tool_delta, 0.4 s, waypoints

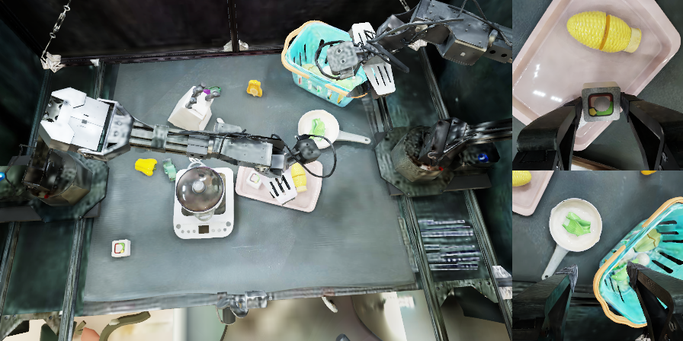R 201 584 440, -31 94 15, -28 -24 93, 51. L 44 750 258, 18 98 11, 45 1 -89, 38. Camera 808, -1 93 36, 100 1 0

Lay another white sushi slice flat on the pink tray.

R500500500500500500501 L504499533499503500486
